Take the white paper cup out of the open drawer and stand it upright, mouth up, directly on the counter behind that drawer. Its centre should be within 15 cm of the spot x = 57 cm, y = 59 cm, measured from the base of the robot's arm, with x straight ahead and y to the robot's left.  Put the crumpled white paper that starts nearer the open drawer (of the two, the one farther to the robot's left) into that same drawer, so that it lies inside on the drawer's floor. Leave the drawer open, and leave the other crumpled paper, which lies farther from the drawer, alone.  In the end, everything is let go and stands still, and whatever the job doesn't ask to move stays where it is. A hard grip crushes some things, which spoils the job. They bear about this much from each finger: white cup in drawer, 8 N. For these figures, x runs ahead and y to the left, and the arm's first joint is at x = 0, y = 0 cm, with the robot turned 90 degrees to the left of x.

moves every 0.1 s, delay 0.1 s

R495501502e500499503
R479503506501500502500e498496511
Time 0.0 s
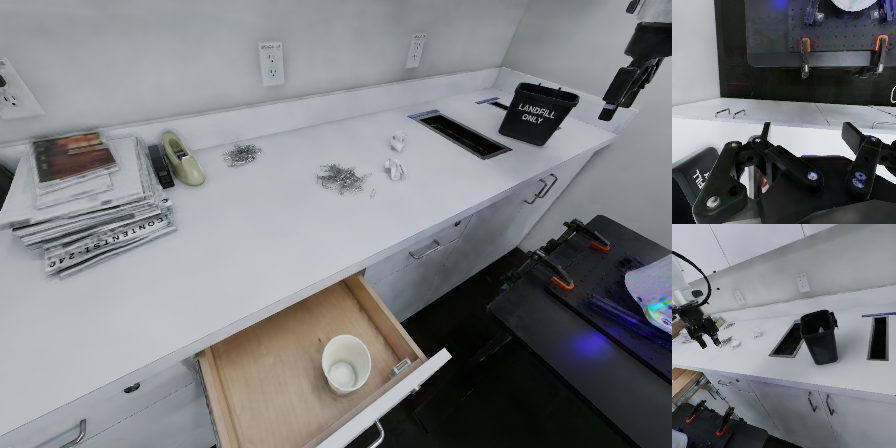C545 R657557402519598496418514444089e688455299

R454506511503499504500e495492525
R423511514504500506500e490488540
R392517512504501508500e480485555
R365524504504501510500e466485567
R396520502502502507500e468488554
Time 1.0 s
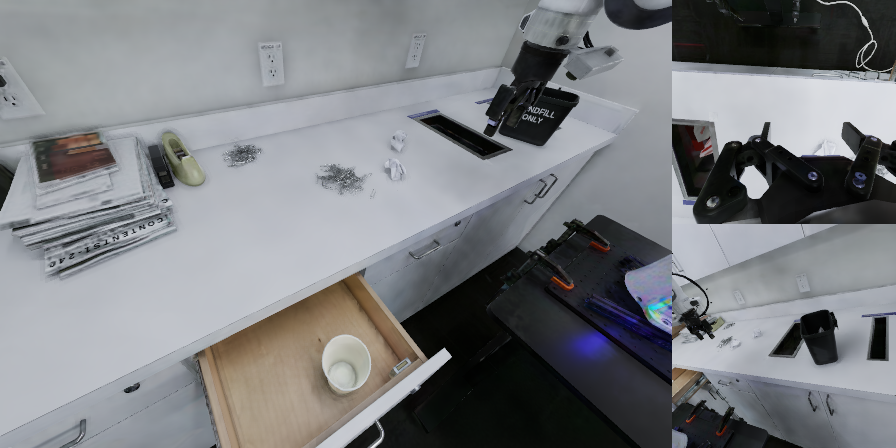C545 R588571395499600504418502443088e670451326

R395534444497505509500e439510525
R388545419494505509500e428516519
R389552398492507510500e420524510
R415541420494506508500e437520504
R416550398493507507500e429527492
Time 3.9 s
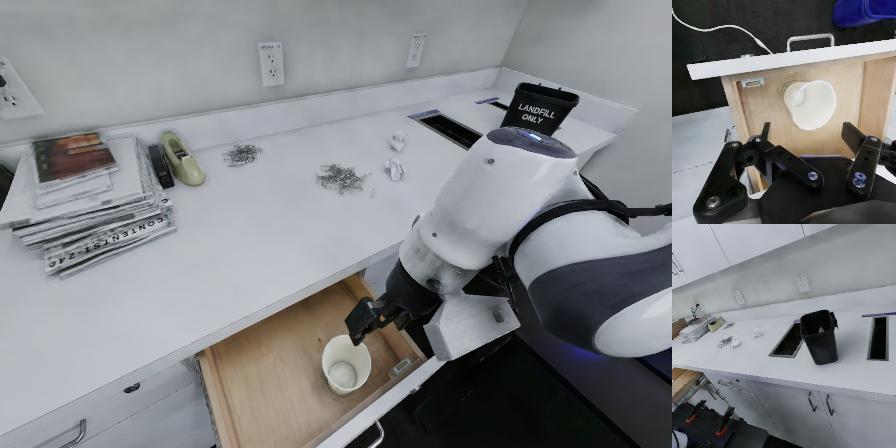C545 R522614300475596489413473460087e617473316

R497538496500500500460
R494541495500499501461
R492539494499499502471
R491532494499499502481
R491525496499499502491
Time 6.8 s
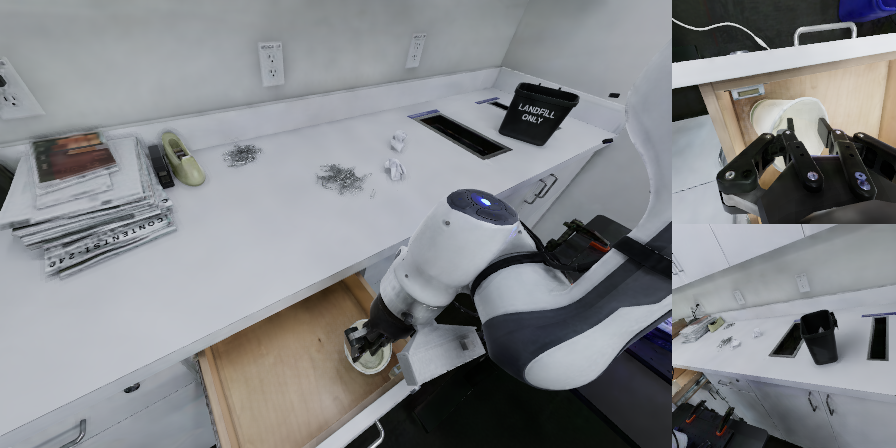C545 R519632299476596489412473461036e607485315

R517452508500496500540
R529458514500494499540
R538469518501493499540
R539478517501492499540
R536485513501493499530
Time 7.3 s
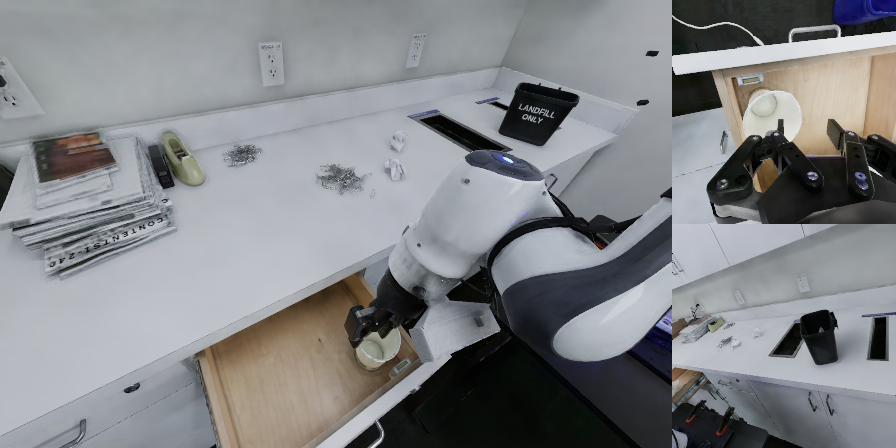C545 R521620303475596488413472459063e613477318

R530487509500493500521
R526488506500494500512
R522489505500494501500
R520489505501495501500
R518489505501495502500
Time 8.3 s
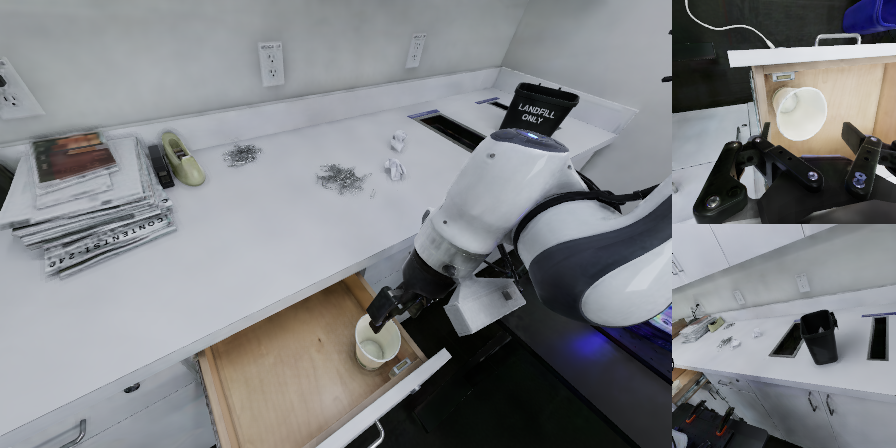C545 R531618308478596486415474454089e618471324

R508492500501497502500
R508492500501497502500
R508493501501497502500
R506494501
R503496501
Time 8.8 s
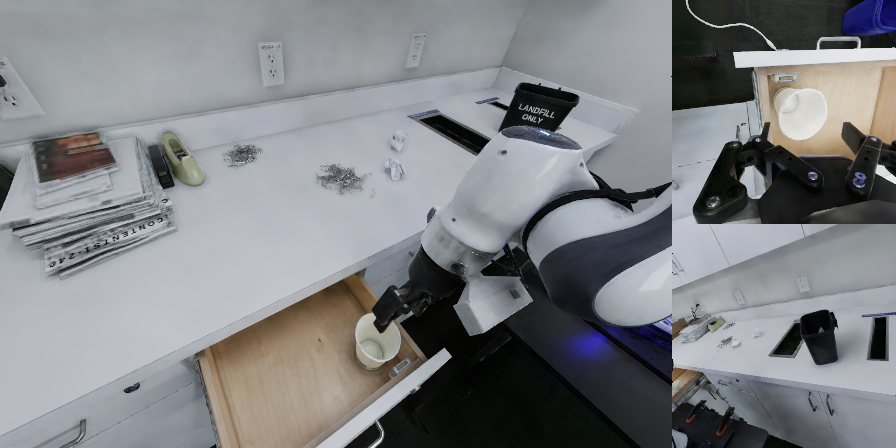C545 R533617307476596487416473452089e620470324

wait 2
R498502500
R498502500
R498502500
R498502500
R498502500
R498502500
R498502499
R498502499
R500504498499508499460
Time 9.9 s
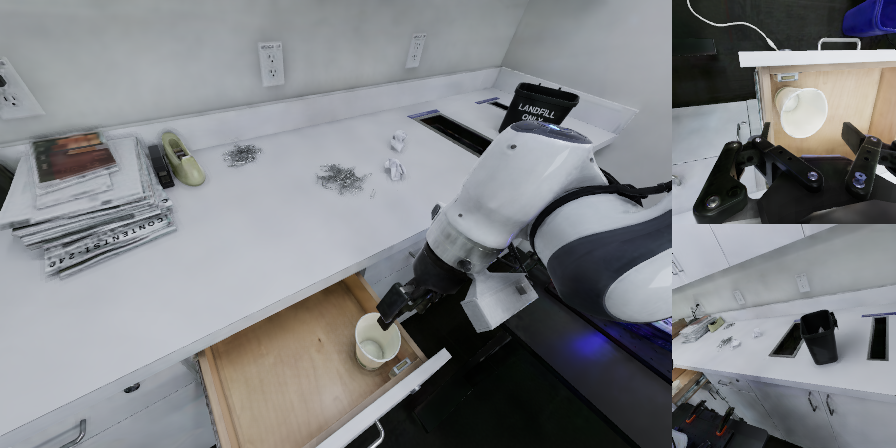C545 R534615308476596487417472452088e621469323

R502506497499515499460
R503508495500522500460
R504509493501525500460
R506509491501527500460
R507508492501527500466
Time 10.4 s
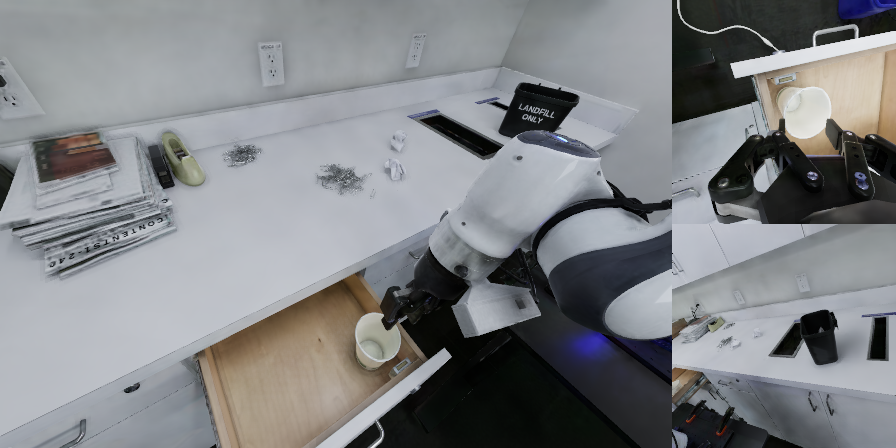C545 R534618307474596491408473471045e620470317

R507507494501528501476
R506507496501528501486
R506507497501528501500
R506507497500528501500
R505506497501528501500
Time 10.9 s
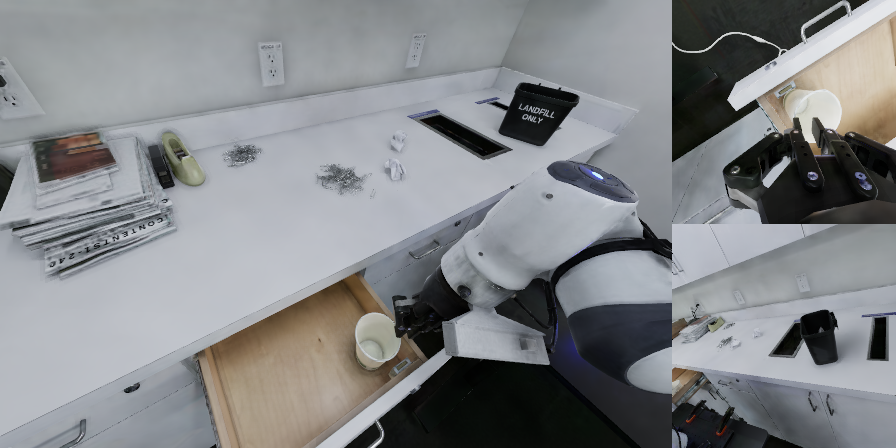C545 R537621304474596500404474502021e621472304

R504506497501528501500
R502510498501520501500
R499515497500513500500
R496518500500507500500
R492519503500505501500
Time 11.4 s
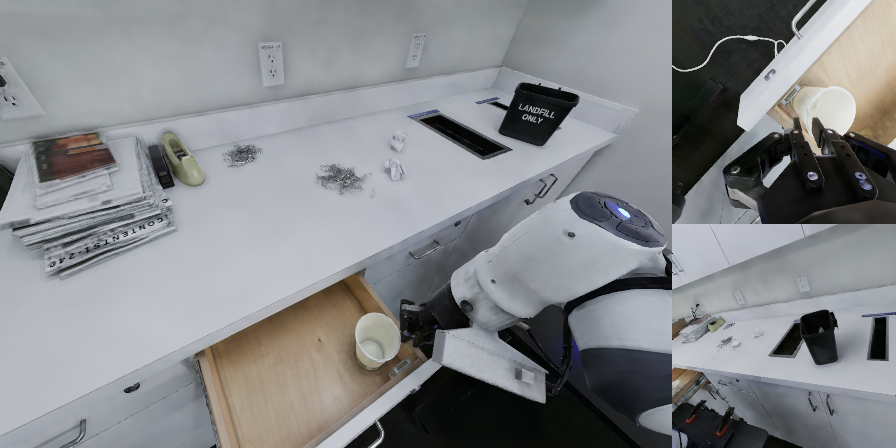C545 R540624303474596506406473521021e622475295

R488519502500504501500
R486518500499503501500
R486513499499503501500
R487513498
R489516499
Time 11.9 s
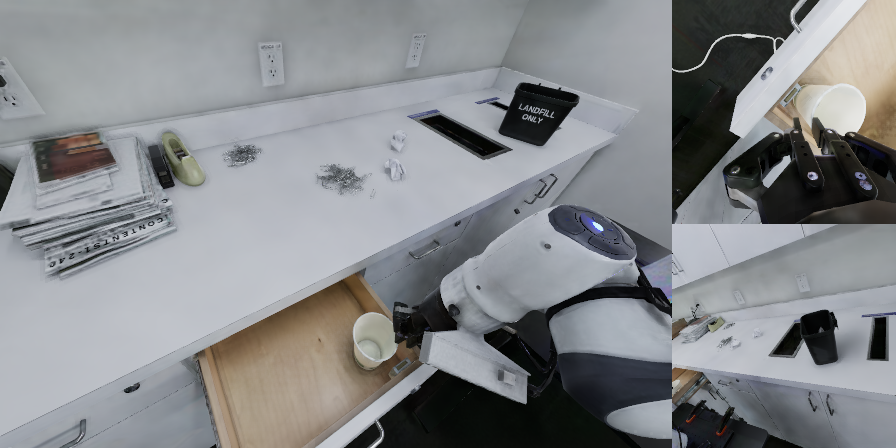C545 R538628305474596507407473523021e619479295

R490519499
R491519499
R491522499
R492522500
R491518499
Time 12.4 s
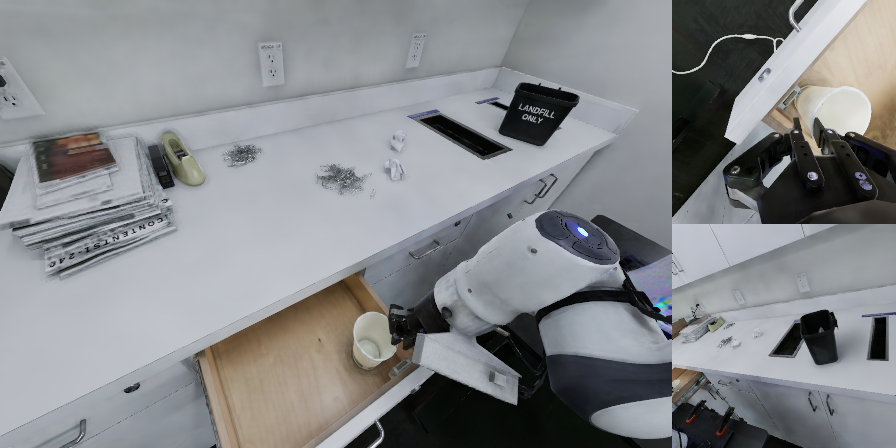C545 R537633305475597507406474524021e616481295

R491512498
R492507497
R494504498
R494501498
R495500498
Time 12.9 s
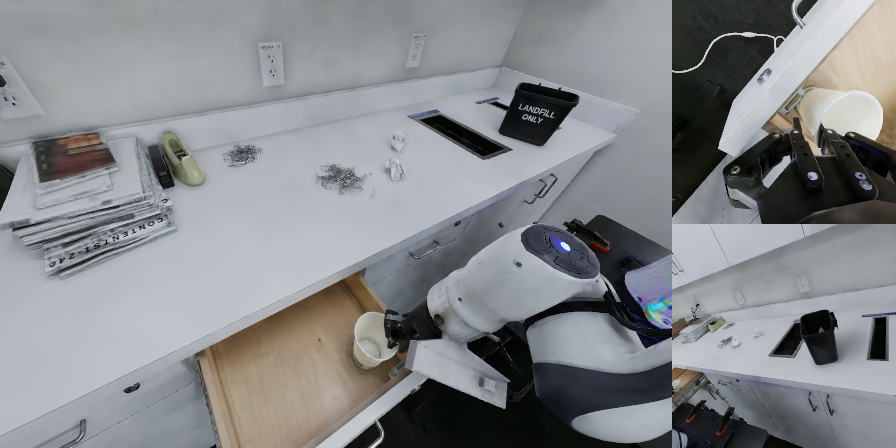C545 R536636305475596507407474524021e613485295

R495500498
R495500498
R495500498
R496500499
R498500499
hold
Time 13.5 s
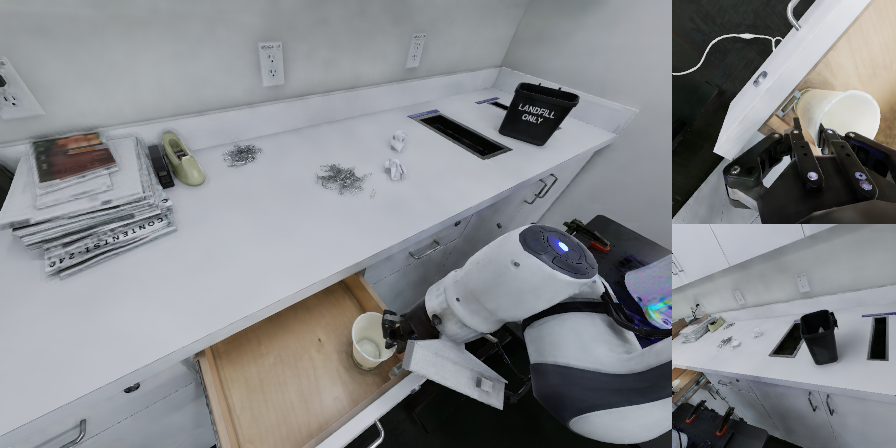C545 R535636305474596507407473525021e613485295

hold
hold
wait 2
R497500499
R493500499
R494500499500499500487
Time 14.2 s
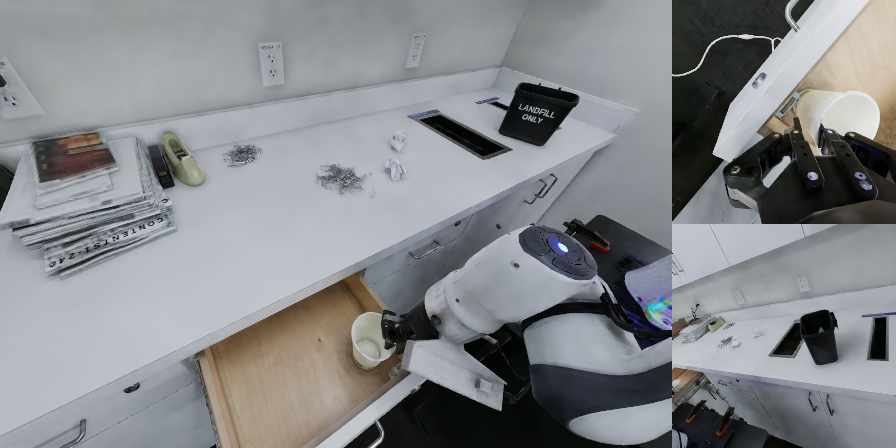C545 R535636304474596507407473525021e613485295

R496501500501499500487
R498501501501499499490
hold
hold
hold
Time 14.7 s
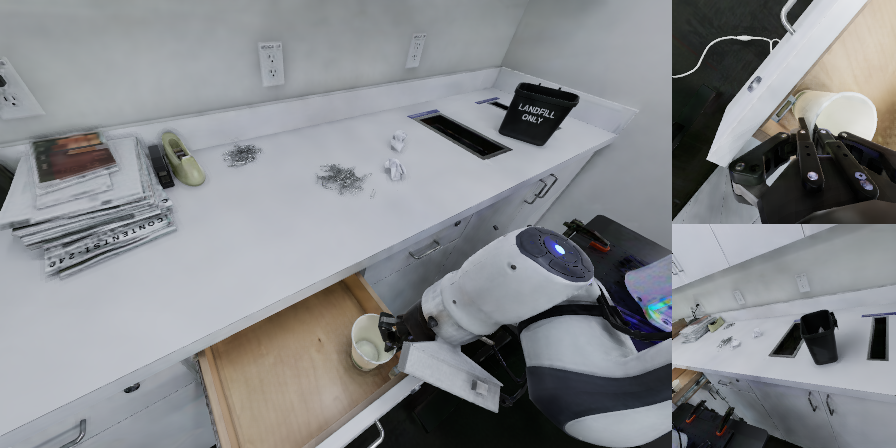C545 R533636304473596507407472525007e613486294

hold
hold
hold
hold
R497500500500500502500
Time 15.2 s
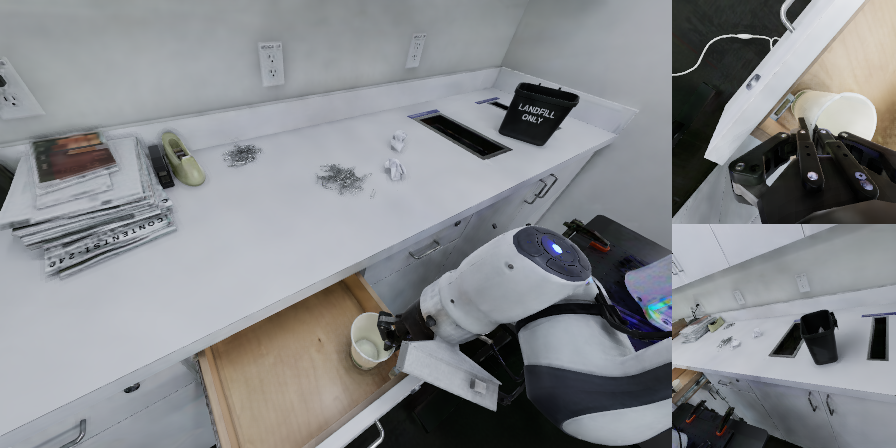C545 R533636304474596507407473524007e613486294

R494500501501500504500
R491499503501501506500
R489498503501501507500
R489496503501501506500
R489493502501501506500
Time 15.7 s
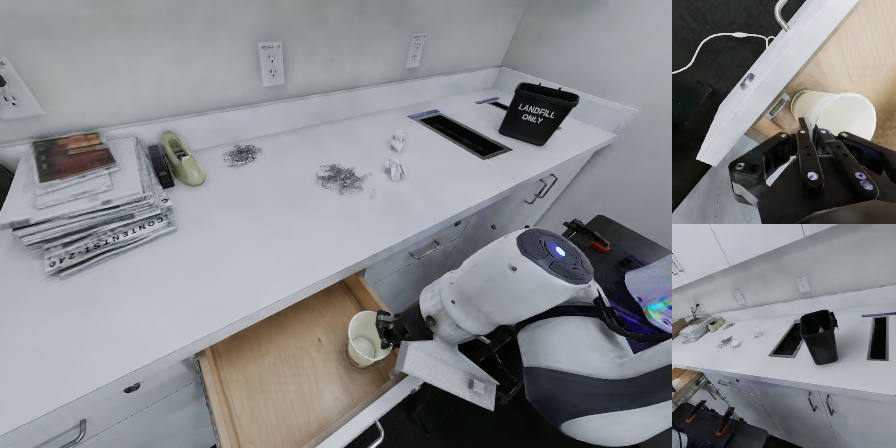C545 R531636305471595509408469524007e613486294

R489488501500501505500
R489483502500501505500
R490474503500501504500
R492465502500501503500
R497449500499501501500
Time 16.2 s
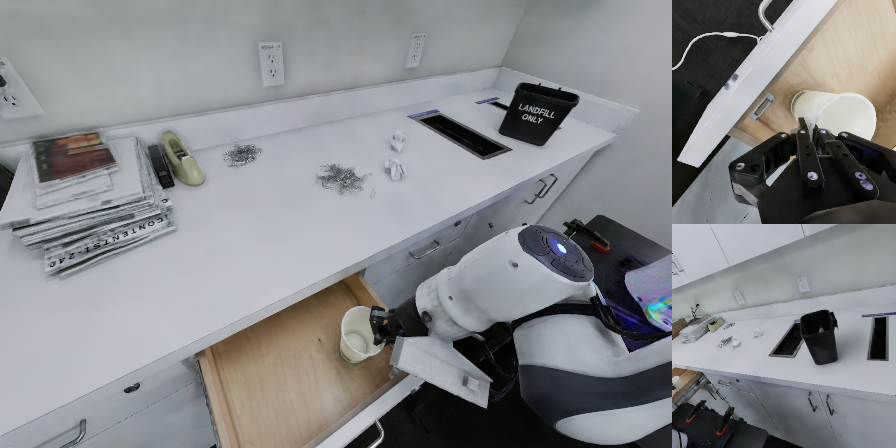C545 R527632306467594510409465523007e614486293

R502436497498501498500
R507423496497501496500
R513415496496501495500
R517416497495501494500
R520421497495501494500
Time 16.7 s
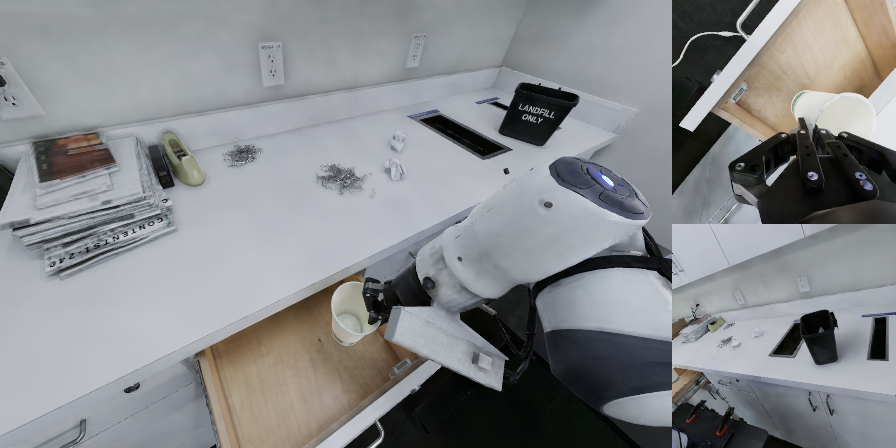C545 R522606306468594511409467523007e627474290

R520436498495501495500
R519450497495501496500
R517472496496500497500
R515487496496500498500
R512497496497500498500
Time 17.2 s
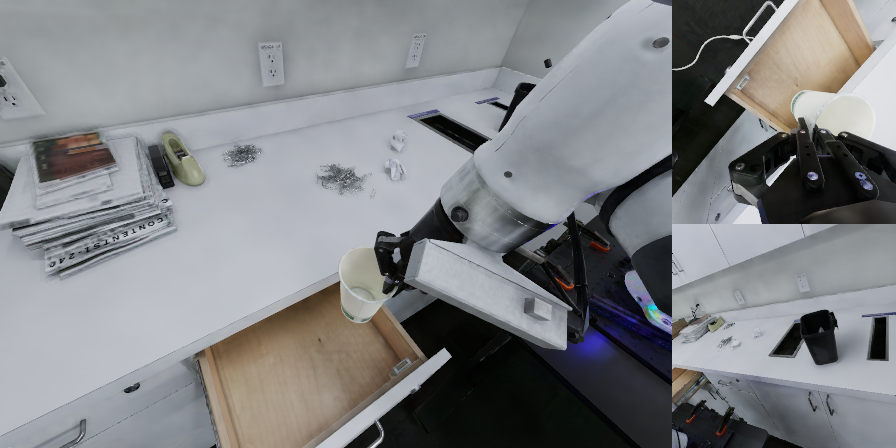C545 R524588307472596510407471524007e639464295

R510500496
R509499496
R507498496
R506498497
R505497497
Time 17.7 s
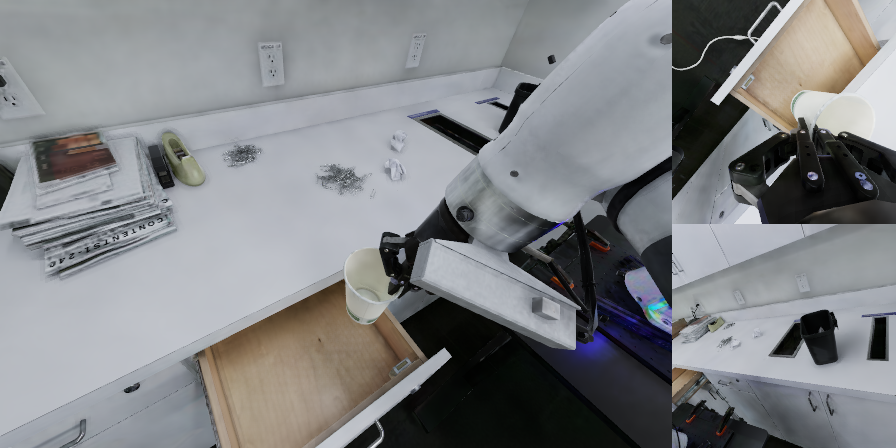C545 R526588306474596509407473525007e640463296

R503497498
R501498499
hold
hold
R498501501
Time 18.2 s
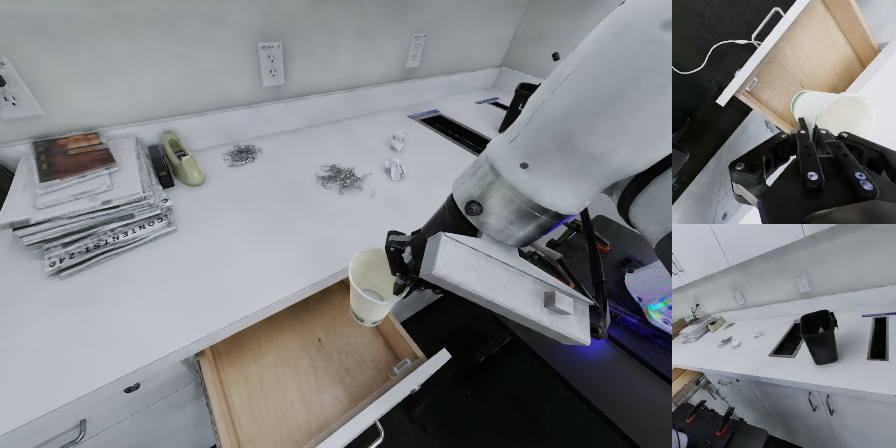C545 R527587306474596507407473525007e641461298

R498501501
R498501501
R498501501
R498501501
R498501501
R498501501
R488501512
R478501523
R476501525
R470500530
R467501530
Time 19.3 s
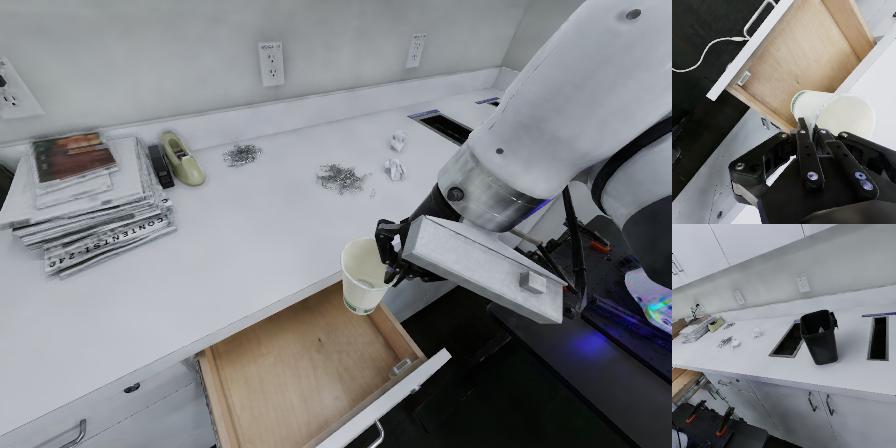C545 R523586313473596508407472526007e637463299

R464502531
R471504523
R470505524
R468505524
R464505527499498498500
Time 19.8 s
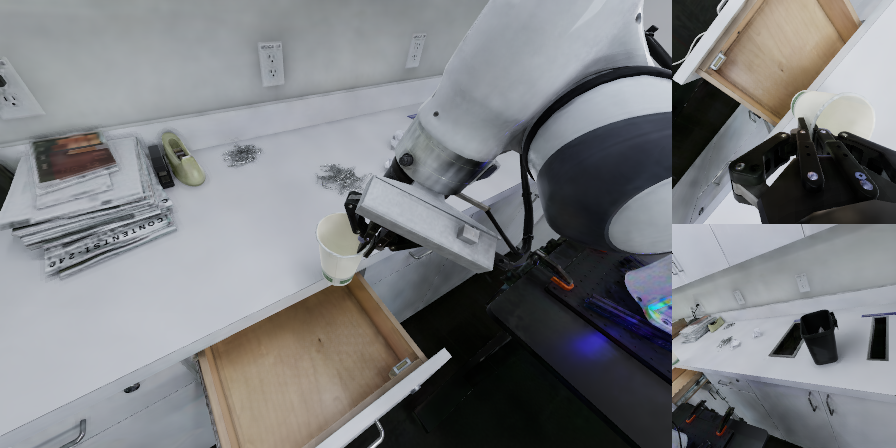C545 R514586323473596509408471526007e631466301

R470505521499498498500
R469505523498498498500
R467506523498498498500
R463506527498498498500
R469506521
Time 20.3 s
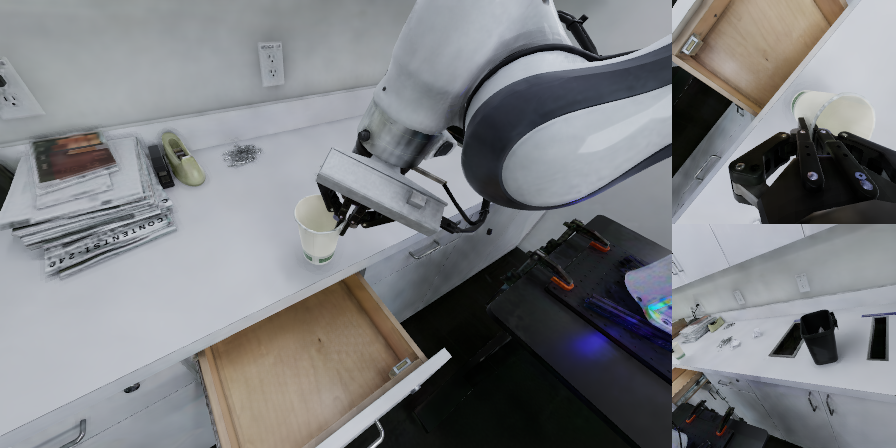C545 R505585334473596508408472526007e623470304

R468509522
R468511520498498498500
R468512520498498498500
R469513519498498498500
R475518512498498499500
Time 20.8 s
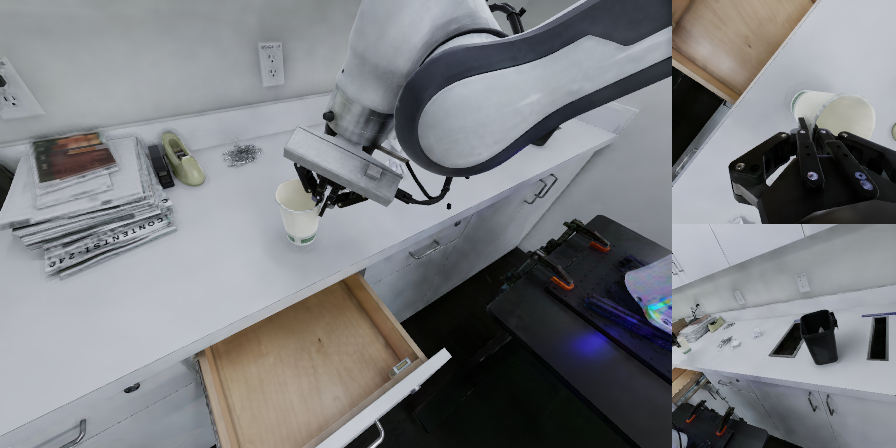C545 R495586347474596509407473527007e615477308

R481522504498497499500
R487524497498497499500
R489522494498497499500
R490519495498498499500
R490517496498498500500
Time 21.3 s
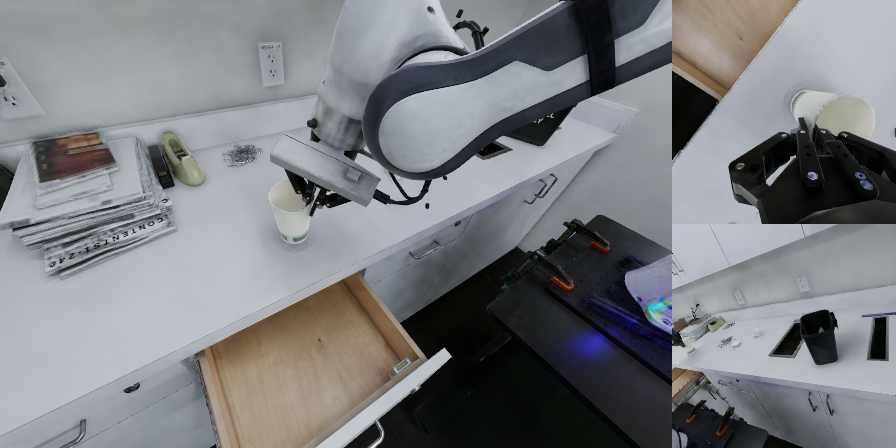C545 R492590349475596509407474526007e611481309

R491516497498498500500
R491516497498498500500
R492515497498498500500
R492512496498498500500
R493510495498497501500
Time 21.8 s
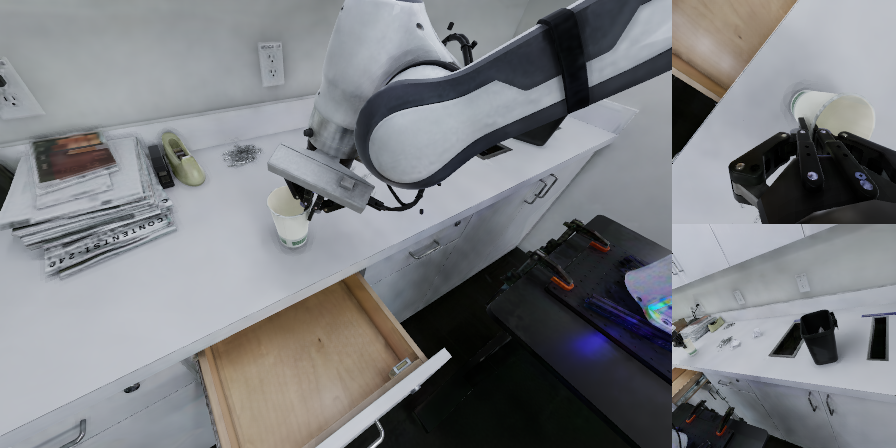C545 R491594350476597509407474527007e609484309

R493508495498497501500
R493507495498497501500
R493507495498498501500
R493507495498498501500
R494507496
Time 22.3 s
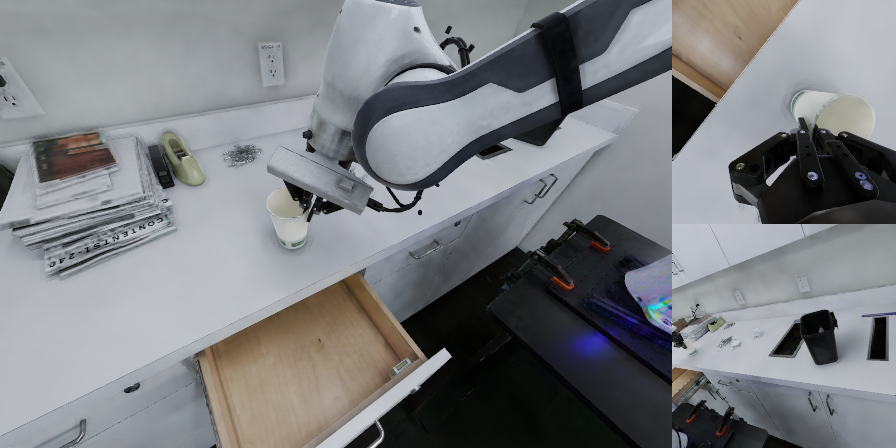C545 R490595349476597508407474526007e608485309

R496505498
R497503499
hold
hold
hold
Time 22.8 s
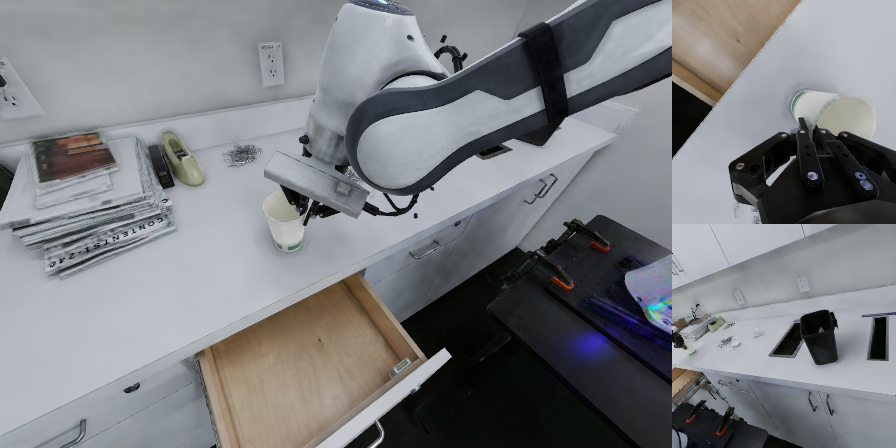C545 R489596349475597507407474525008e607486309

hold
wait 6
R502500500500500500529
R502500500500500500529
R502500500500500500525
R502500500500500500516
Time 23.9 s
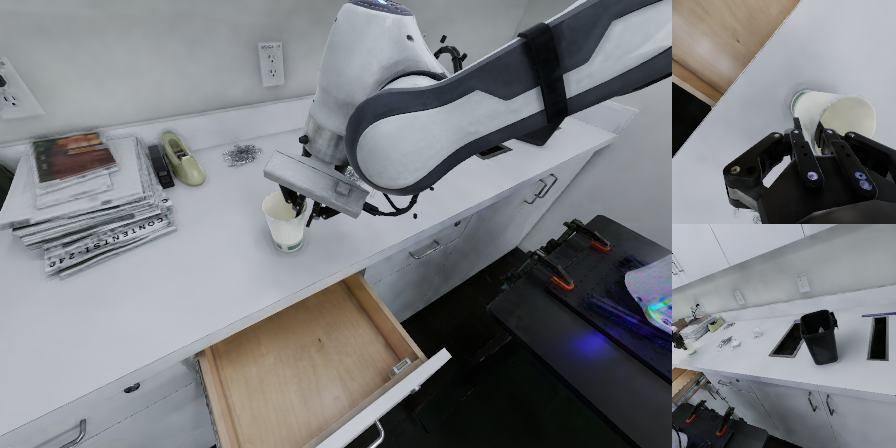C545 R489596349475597507407474525025e607486309

R502500500500500500506
hold
hold
hold
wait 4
R502491499500500500519
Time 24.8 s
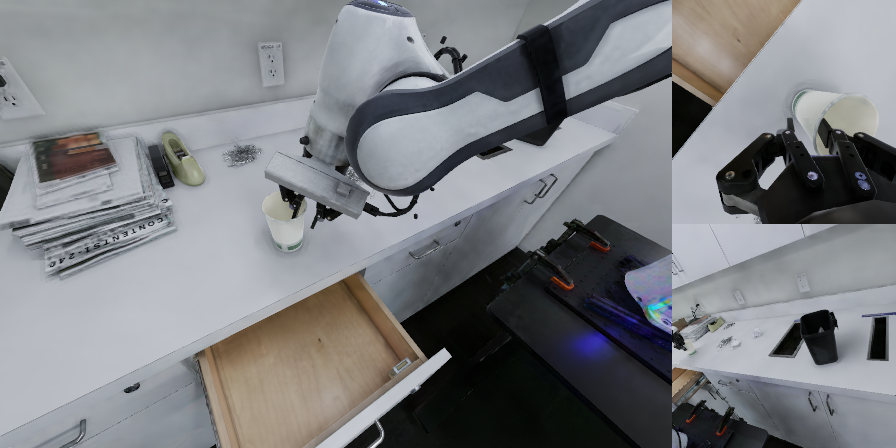C545 R489596349475597507407474525036e608486309

R504483498499500500519
R508469497499500500540
R512457497500500499539
R517449497500500498530
R521445496501500497521
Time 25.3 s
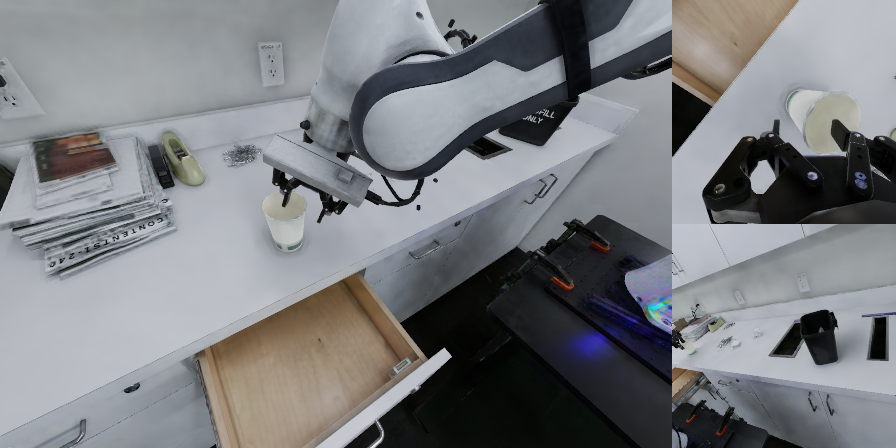C545 R488587348473596506407472525077e610482310

R520460496500501497512
R517477497500502497500
R515492500501502496500
R512500502502502496500
R509501502502502496500
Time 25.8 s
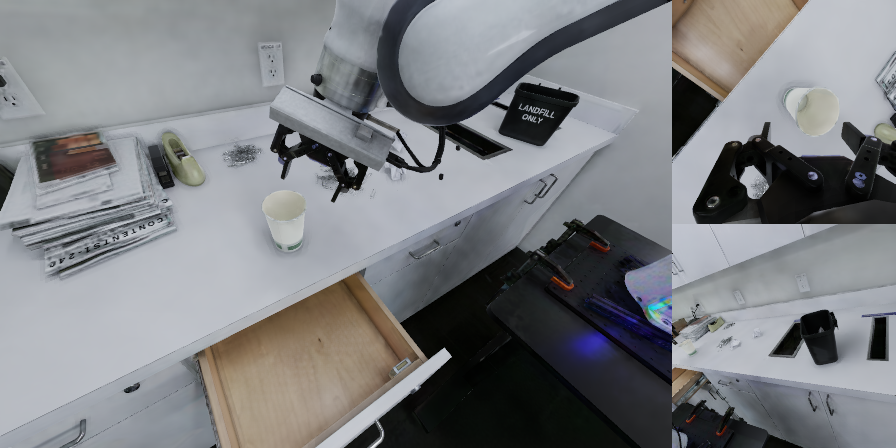C545 R491577347472596504407472524089e616475310

R507500502502502497500
R505498501502502497500
R503497501
R501498501
R500498501
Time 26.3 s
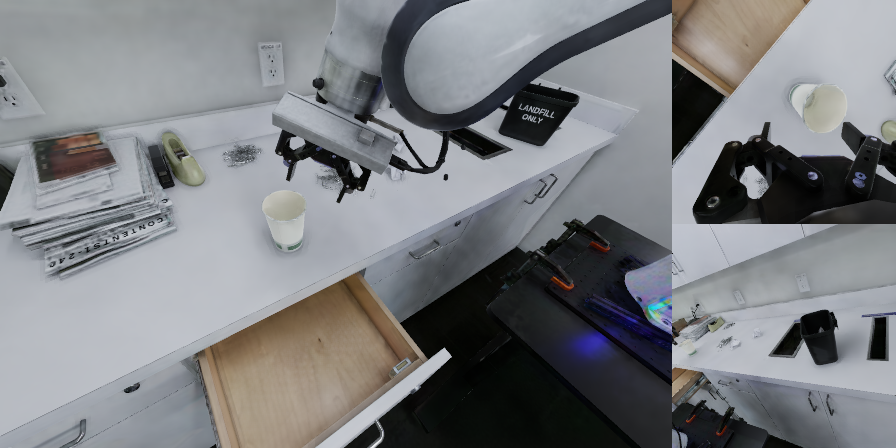C545 R493578347475597507406475524089e616475309

hold
R499499500
R498499499
R498499499
R498499499
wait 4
R501502504e499500502
R505506514500499499500e498500508
R512512529501497497500e497499517
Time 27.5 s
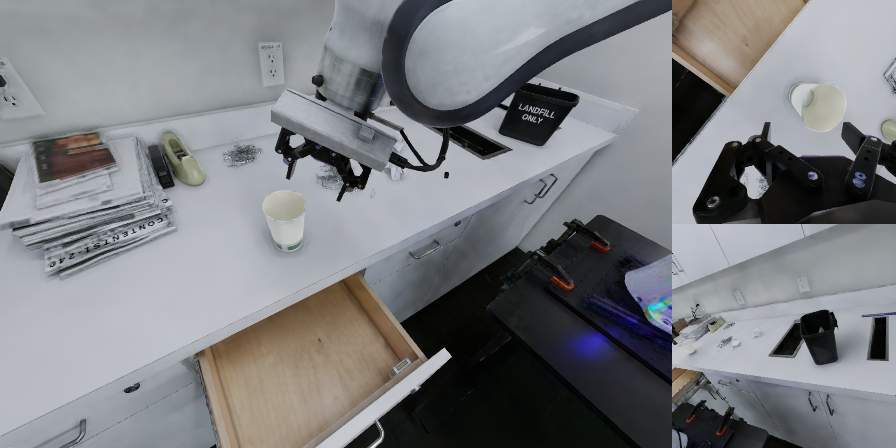C545 R493577348476597507406475525089e616475310

R521519547501494494500e496499528
R531524563500490492500e497498538
R540526573500487491500e499496546
R548526579499485491500e503494552
R554524579498483491500e509492556
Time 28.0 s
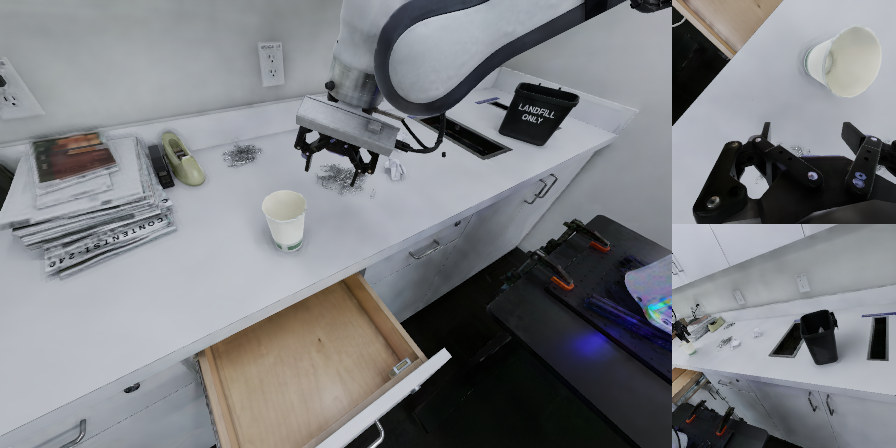C545 R504585372485599508403484517089e615475322

R560521576497481491500e515491557
R563517573496480492500e520490556
R565513568496480493500e525489554
R565509562496480494500e528489550
R563507555496480495500e530489544
